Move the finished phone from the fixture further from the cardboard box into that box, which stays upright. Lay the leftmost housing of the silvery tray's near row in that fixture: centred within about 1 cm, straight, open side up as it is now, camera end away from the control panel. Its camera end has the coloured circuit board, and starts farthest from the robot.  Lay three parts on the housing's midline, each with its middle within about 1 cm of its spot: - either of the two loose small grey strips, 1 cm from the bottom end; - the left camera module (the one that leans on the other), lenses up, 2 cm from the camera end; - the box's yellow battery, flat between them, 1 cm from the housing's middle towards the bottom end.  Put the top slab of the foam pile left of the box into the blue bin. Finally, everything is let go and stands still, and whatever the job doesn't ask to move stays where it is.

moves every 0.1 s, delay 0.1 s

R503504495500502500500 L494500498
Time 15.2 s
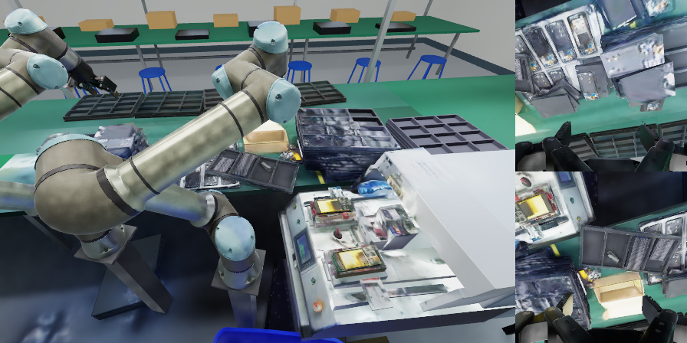C543 R514601431509588546402500521087 L352598467509587548402500518088

R507507490499504501500 L489500496
R516518476498508502500 L474499490
R523525466497511503500 L464499485
R532535452496516503500 L454499482
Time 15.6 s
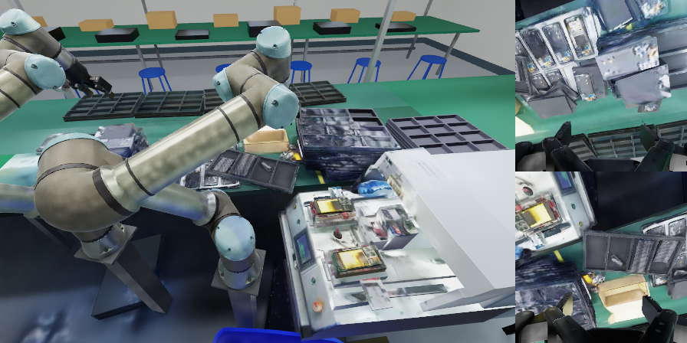C543 R517605425511589544404499527087 L346598465509587548402500518088

R535538447495519503500 L454499481
R538541442495520504500 L453498481
R538541442495520504500 L453498481
R538541442495519504500 L452498482
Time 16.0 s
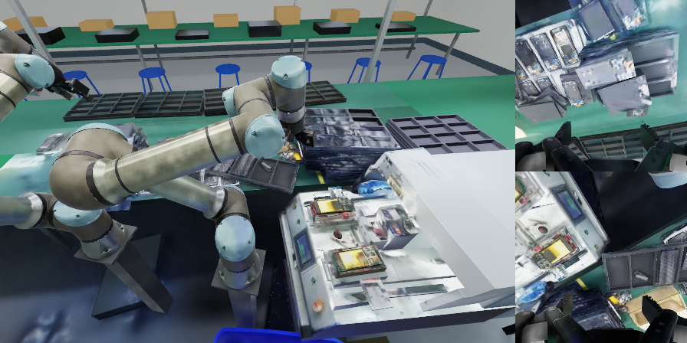C543 R530618406516592535413497549087 L329597458509587548402500518088

R538541442495520504500 L452499482
R538541442495519504500 L452498482
R538541442495520504500 L453498482
R538541443495519504500 L454498482
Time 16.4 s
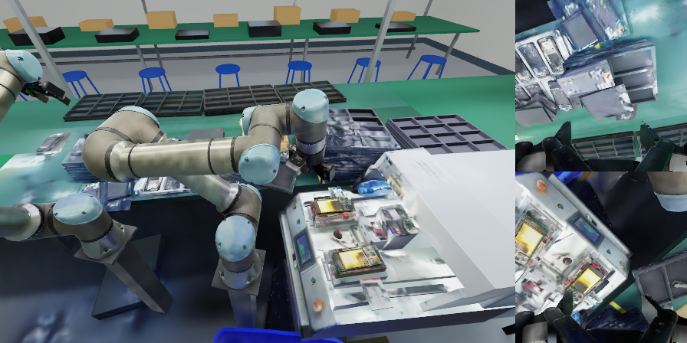C543 R544633385519595525428496569087 L311597452509587548402500518088

R538541443495520504500 L456499483
R538542443495520504500 L467499487
R537544443495521504500 L477499492
R535548447496521504500 L490499496
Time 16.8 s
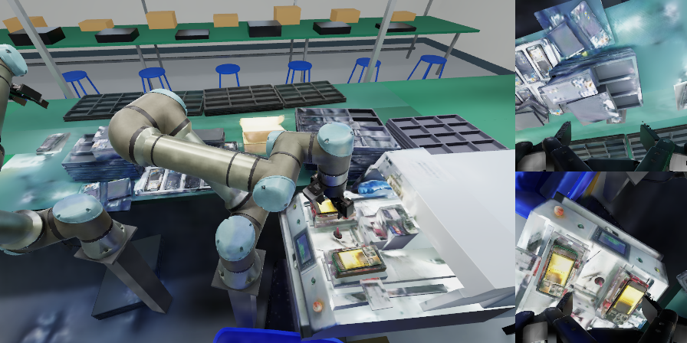C543 R558648364519597514448498586087 L297596446509587548402500518088

R534553450497522504500 L495499499
R527553462498520503500
R522551470499519502500
R513538483499513501500
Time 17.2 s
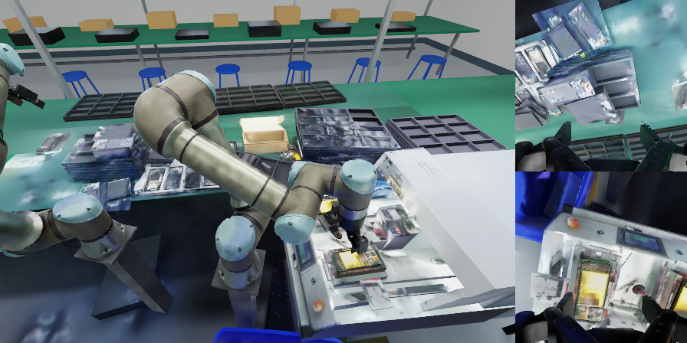C543 R569667347518598505473500596087 L295596445509587548402500518088

R509527488500509501500
R503511496500503501500
R501505498
hold
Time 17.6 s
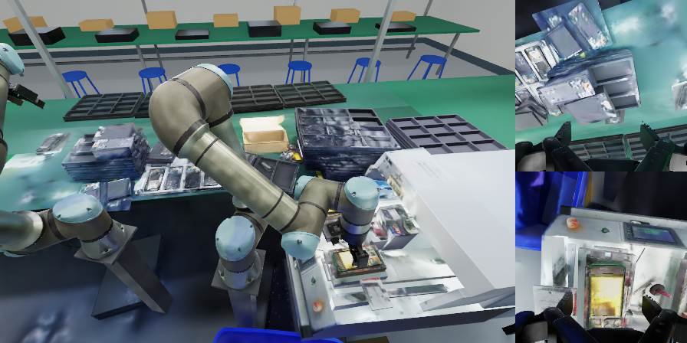C543 R572676343517598503483500598087 L295596446509587548402500518088

hold
hold
R502507500
R503514501
R504529503
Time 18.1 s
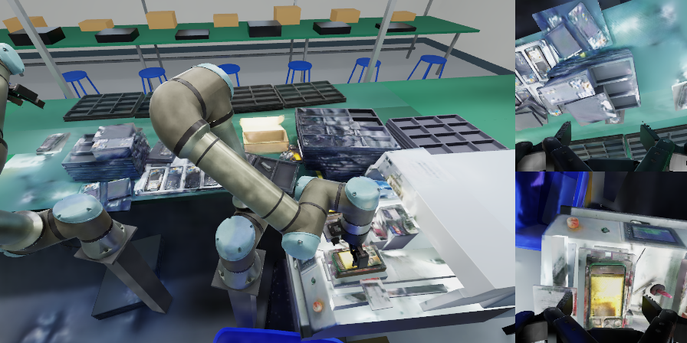C543 R573677343517598503482500598087 L295596446509587548402500518088

R504537504
R504540504
R504536504
R503526503
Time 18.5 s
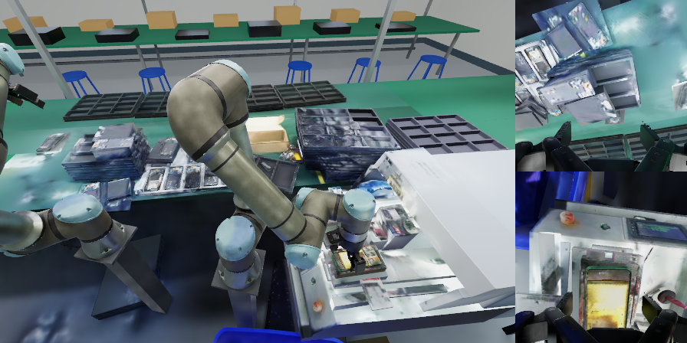C543 R574689344517598503482500598087 L295596446509587548402500518088

R501518502
R500508500500501500460
R499504500500501500460
R499501500500500500460
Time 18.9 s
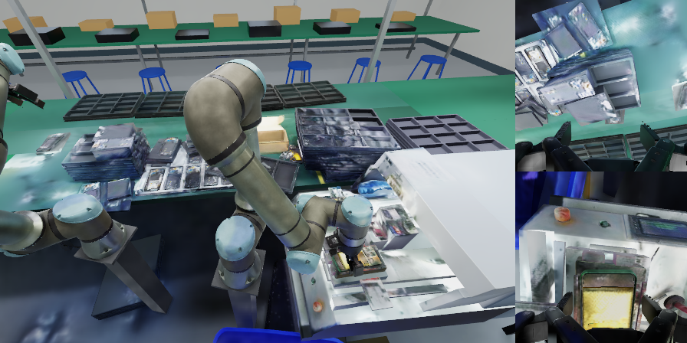C543 R575695344517598503483500599079 L295596446509587548402500518088

R499501501500500500460
R498502502500500500460
R499502502500500500460
R498502501500500501460
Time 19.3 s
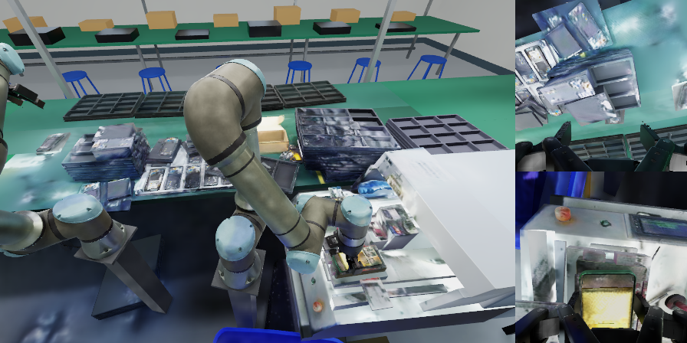C543 R576695344518598502483501599070 L295596446509587548402500518088

R498501501
R500500500500500500490
R500500500
R500498500
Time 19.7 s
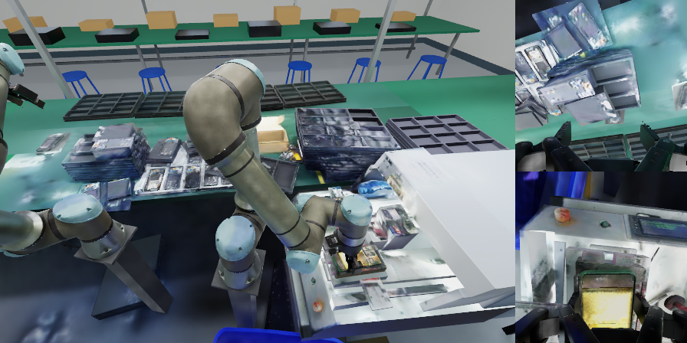C543 R575694344517598503483500599070 L295596446509587548402500518088

hold
hold
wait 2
R500493500
R500487500
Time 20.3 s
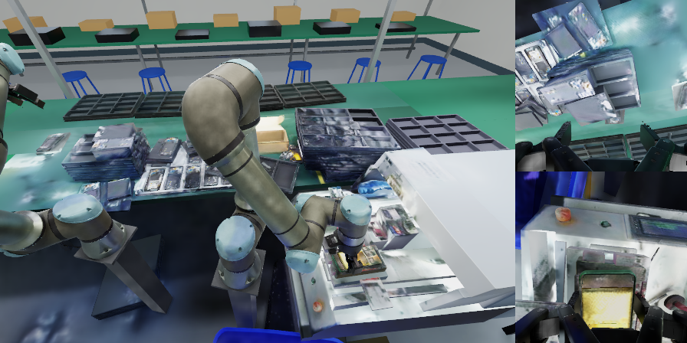C543 R575694344518598502483501599070 L295596446509587548402500518088

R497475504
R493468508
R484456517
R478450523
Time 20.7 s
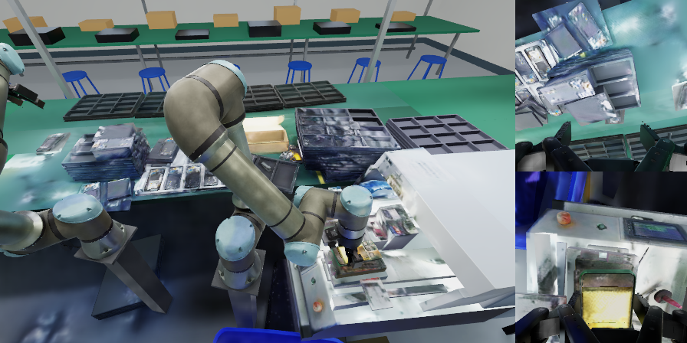C543 R573685346518598503483500599064 L295596446509587548402500518088

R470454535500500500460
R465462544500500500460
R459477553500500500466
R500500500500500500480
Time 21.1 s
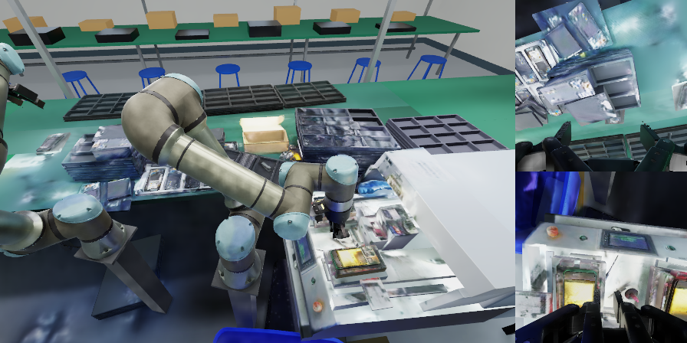C543 R562670360517598503483500599014 L295596446509587548402500518088

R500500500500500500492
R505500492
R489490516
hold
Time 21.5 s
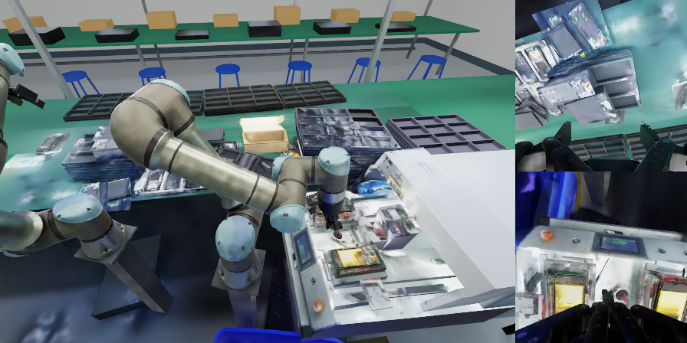C543 R560669363518598503483500599000 L295596446509587548402500518088

hold
hold
R506502494500500500514
R510505489500501500513
R519510478500501500540
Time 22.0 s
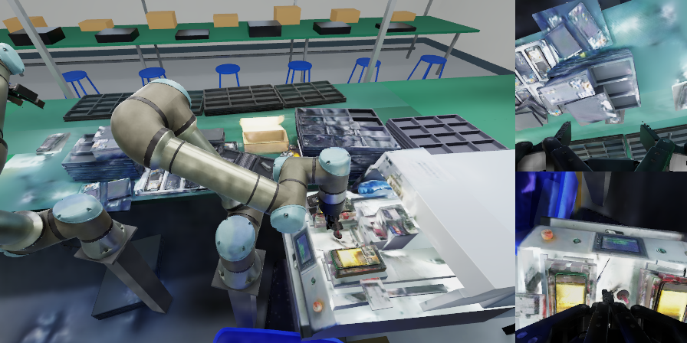C543 R561669362517598503483500599006 L295596446509587548402500518088

R524512472500502500531
R528514467500502500540
R528514468500502500540
R522512475500501500540
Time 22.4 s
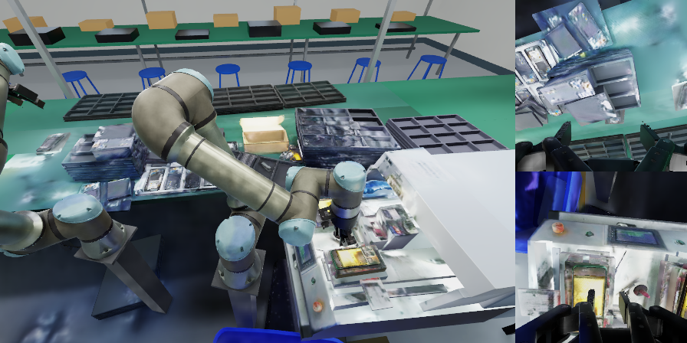C543 R569674352517598502485500599040 L295596446509587548402500518088

R517509481500501500540
R508504491500501500527
R504501496500501500515
hold
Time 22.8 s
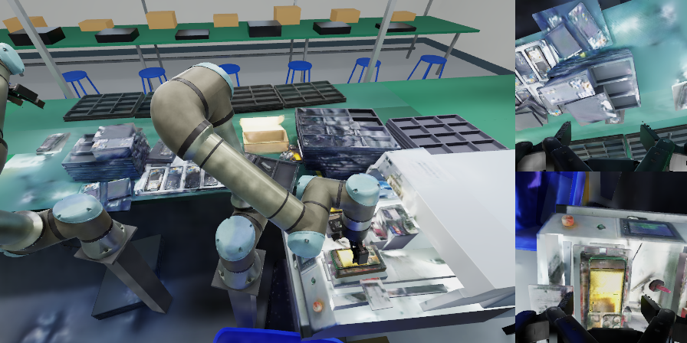C543 R574677345517598502487500599086 L295596446509587548402500518088

hold
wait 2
R498507499500500502500
R495514498500500505500
R495529498499500506500
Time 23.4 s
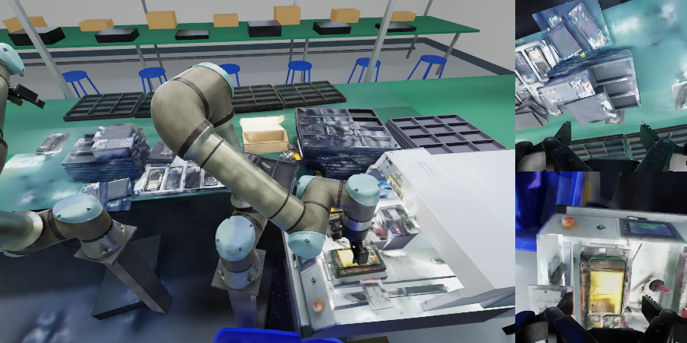C543 R574678345516599502487500599087 L295596446509587548402500518088

R496539498499500505500
R499540499
R500533500
R501522501
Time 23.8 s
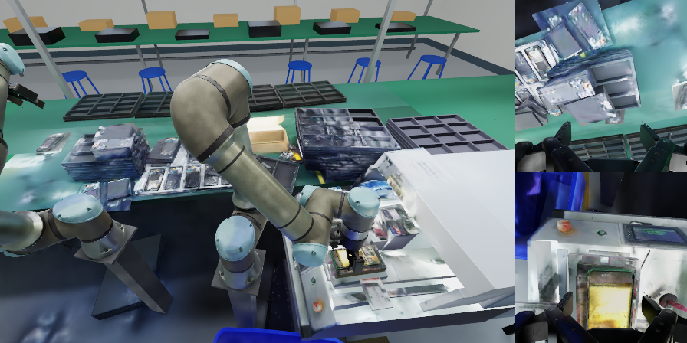C543 R573690344511599501487500599087 L295596446509587548402500518088

R500515501
R500507500500500500460
R499504500500500500460
R499501500500500500460
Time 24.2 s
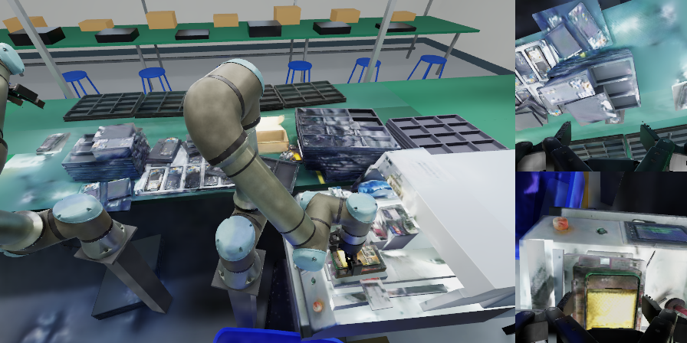C543 R574695345511599501487500599082 L295596446509587548402500518088

R500500500500500500460
R500500500500500500460
R501501499500500500460
R499498501500500500460
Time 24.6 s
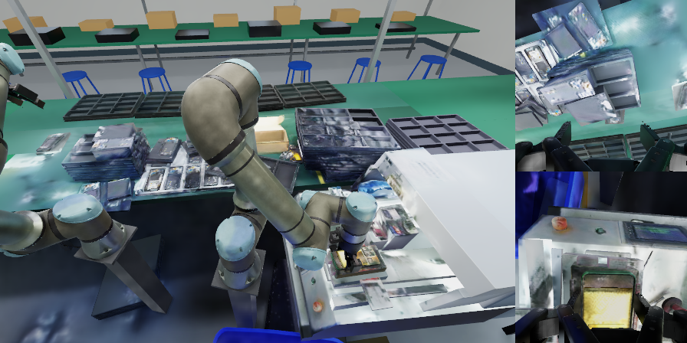C543 R573694345511599502486500599070 L295596446509587548402500518088

R498494500500500500460
R499494500500500500460
R500495500500500500460
hold
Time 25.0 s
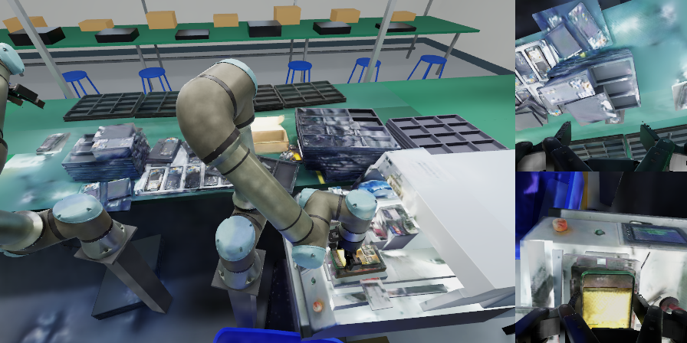C543 R573692346511599502486500599069 L295596446509587548402500518088

hold
hold
hold
R500494500
R500488500
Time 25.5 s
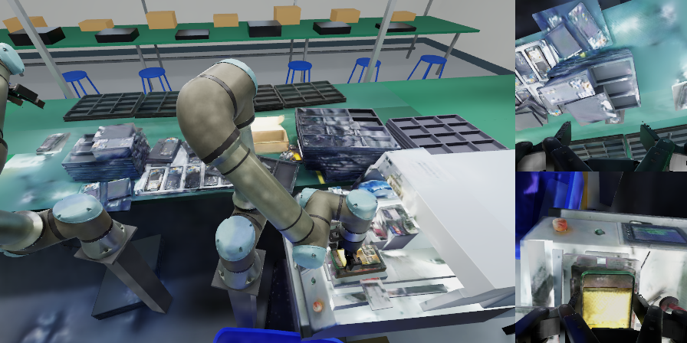C543 R573692346511599502486500599069 L295596446509587548402500518088

R499479501
R498475502
R490466509
R484461516
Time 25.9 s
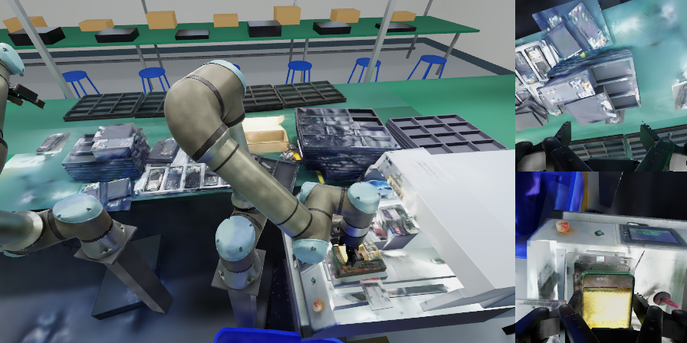C543 R572684346511599502486500599067 L295596446509587548402500518088

R474457529500500499460
R469458536500500500460
R461468549500500500460
R500500500500500500471
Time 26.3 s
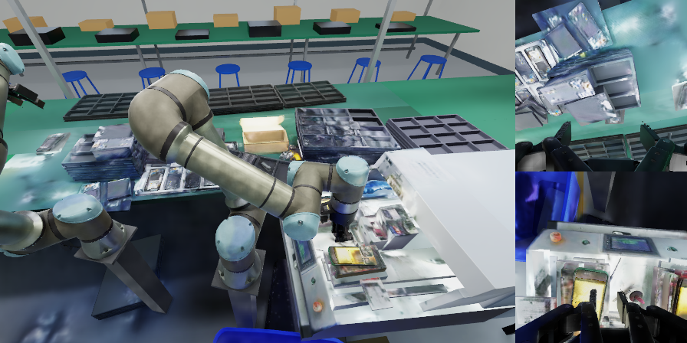C543 R563670357511599502486500599022 L295596446509587548402500518088

R500500500500500500484
R505501491500500501494
R489490514
hold
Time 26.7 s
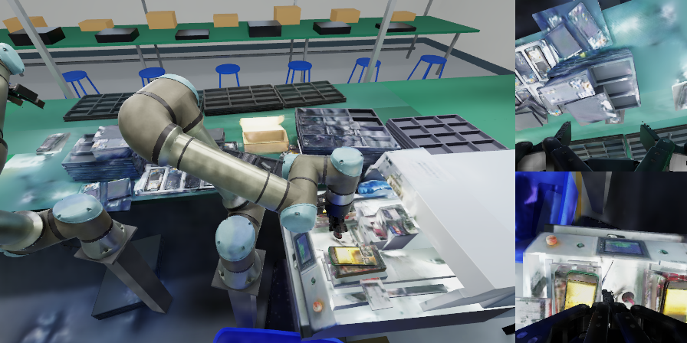C543 R561668359511599502486500599000 L295596446509587548402500518088

hold
hold
R503504497500501499514
R506506494500502499512
R513512487500505498540
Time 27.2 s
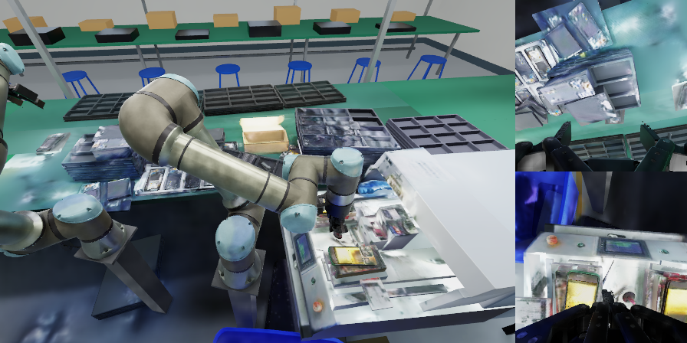C543 R562668359511599501487500599006 L295596446509587548402500518088

R517517482501507497531
R521520479501508497540
R521520479501508497540
R516515484500506498540
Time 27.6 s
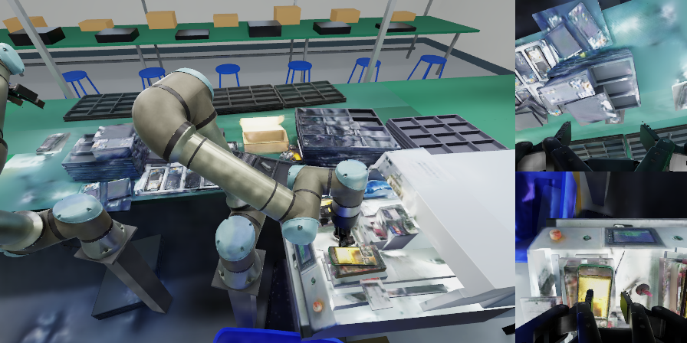C543 R568674352515599501495500600045 L295596446509587548402500518088

R511512489500504498536
R505505496500502499524
R502503498500501500510
hold
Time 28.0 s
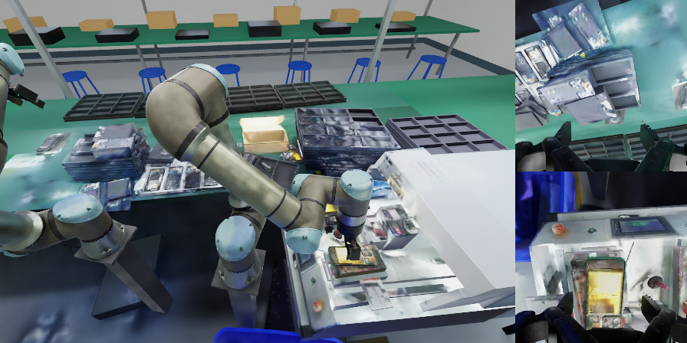C543 R572678348517598500500500600087 L295596446509587548402500518088

hold
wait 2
R500506500
R500513500
R500526500500500501500
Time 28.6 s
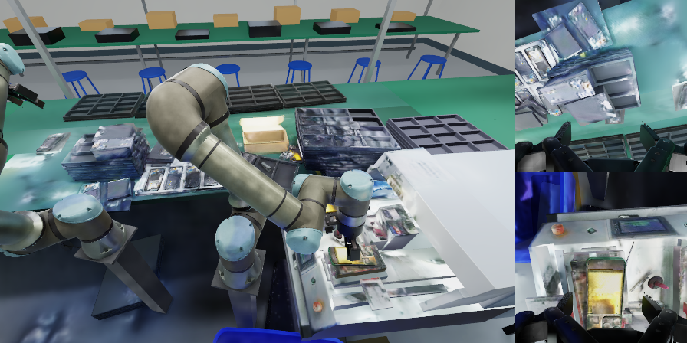C543 R572679348517599500500500600087 L295596446509587548402500518088

R499535501500500502500
R499536501500500503500
R499530501
R500520500
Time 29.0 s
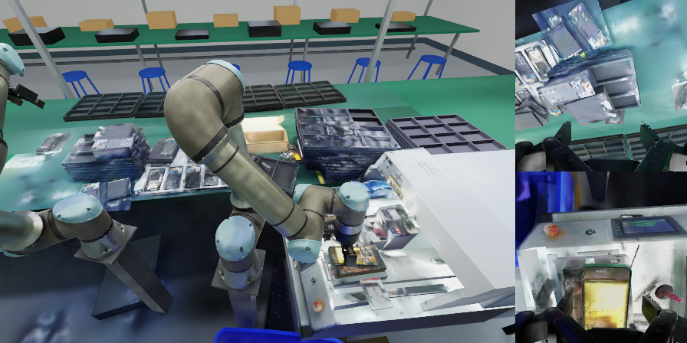C543 R572690348515599500500500600087 L295596446509587548402500518088

R500514500
R500507500500500501460
R500504500500500501460
R500501500500500500460
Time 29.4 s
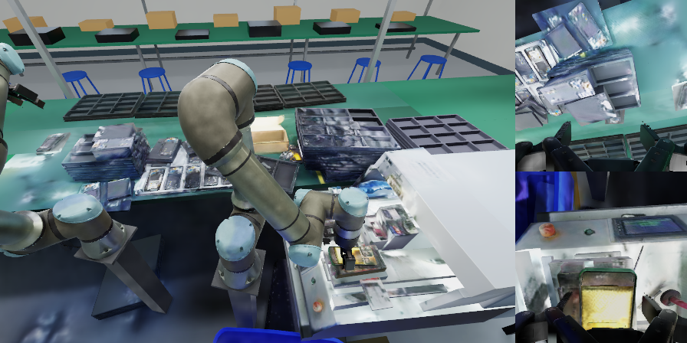C543 R572694348514599500500500600079 L295596446509587548402500518088

R500500500500500500460
R500500500500500500460
R500500500501500500460
R500500500500500500460
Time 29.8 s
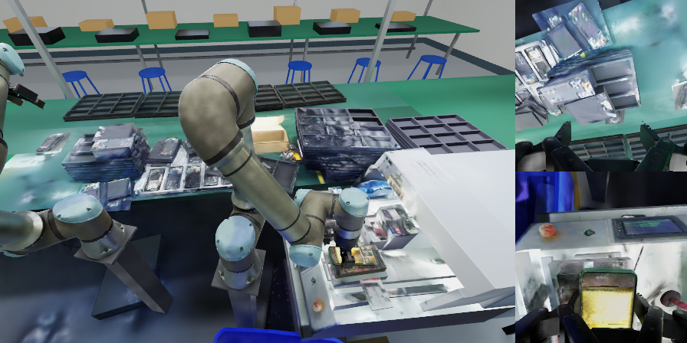C543 R572695348514599500500500600070 L295596446509587548402500518088

hold
hold
hold
hold
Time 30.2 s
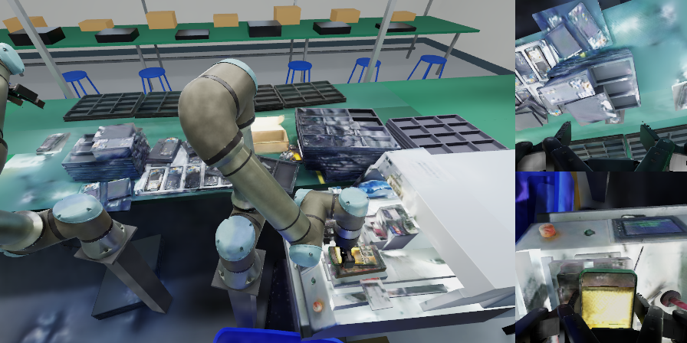C543 R572695348514599500500500600070 L295596446509587548402500518088

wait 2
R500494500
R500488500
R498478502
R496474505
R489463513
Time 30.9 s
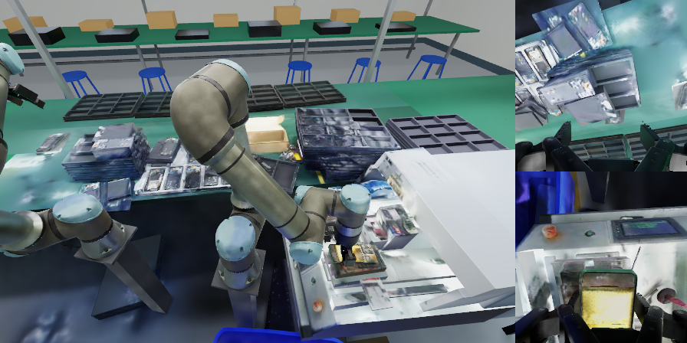C543 R572690349513599500500500600070 L295596446509587548402500518088

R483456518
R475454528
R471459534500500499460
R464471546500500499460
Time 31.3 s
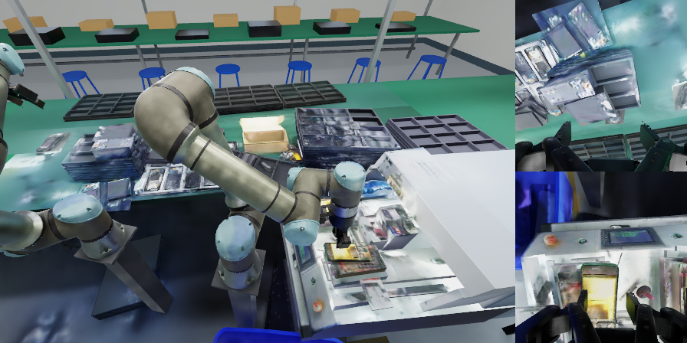C543 R565675357514599500500500600048 L295596446509587548402500518088

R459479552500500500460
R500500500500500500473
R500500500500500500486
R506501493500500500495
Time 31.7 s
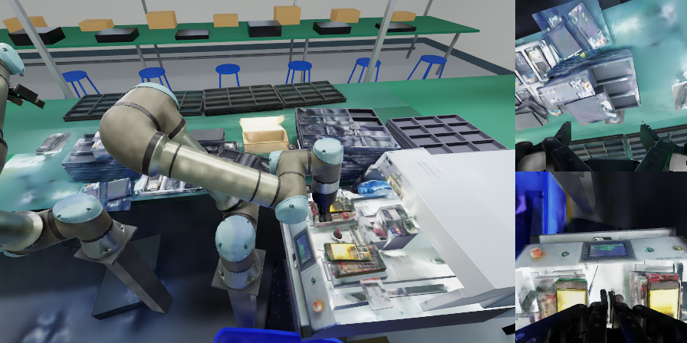C543 R557669367514599500500500600002 L295596446509587548402500518088

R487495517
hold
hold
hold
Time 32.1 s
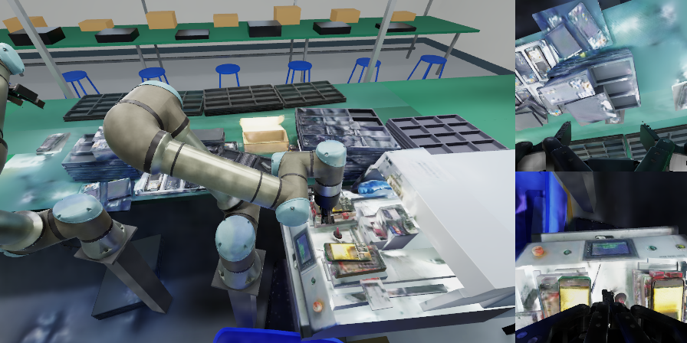C543 R557669368514599500499500600000 L295596446509587548402500518088

hold
R505503495500500500514
R510506490500501500513
R520511481500501500540
R524515475500501500532
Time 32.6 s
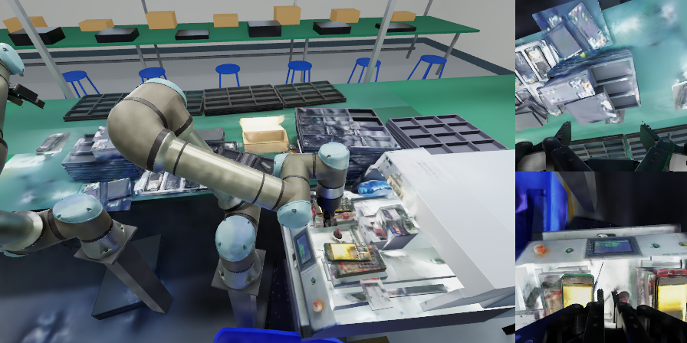C543 R559670365514599500500500600013 L295596446509587548402500518088

R528518471500500500540
R528518471500500500540
R523515477500500500540
R518511482500500500535
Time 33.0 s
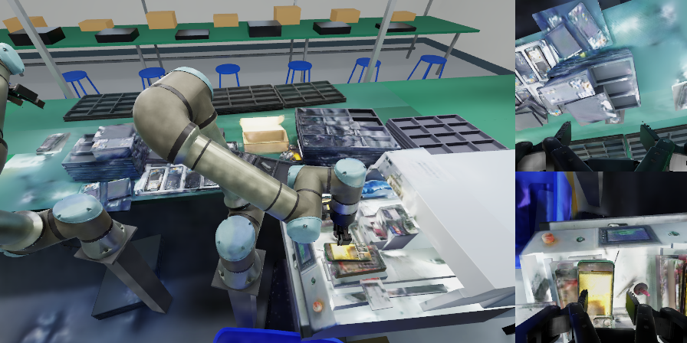C543 R569676355514599500500500600058 L295596446509587548402500518088

R509505491500500500522
R504502496500500500510
hold
hold
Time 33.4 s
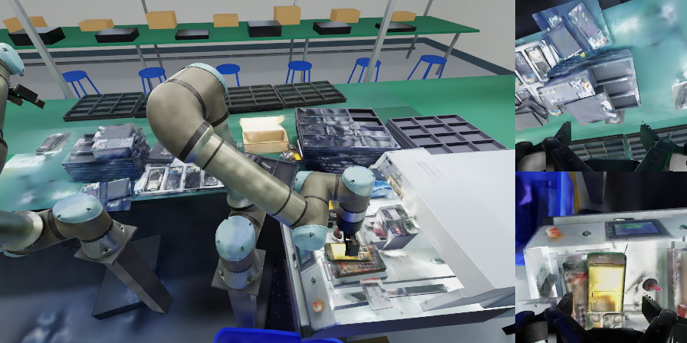C543 R572678352514599500500500600087 L295596446509587548402500518088

hold
R501506501
R502512501
R502527501
R503535501
R503536501
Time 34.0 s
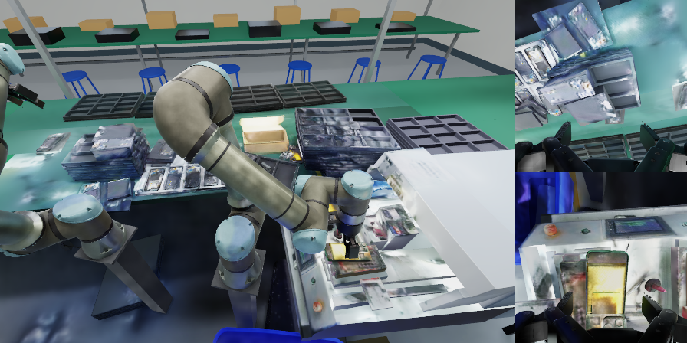C543 R573684352515599500500500600087 L295596446509587548402500518088

R502530501
R501520501
R500515501
R500507501500500500460
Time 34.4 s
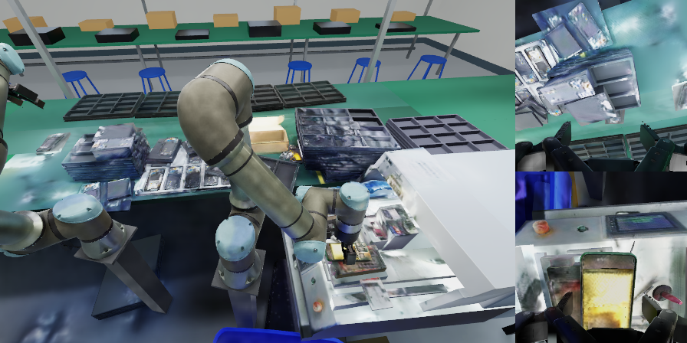C543 R574693352514599500500500600087 L295596446509587548402500518088

R499504500500500501460
R499501500500500501460
R499501500500500501460
R499501500500500500460
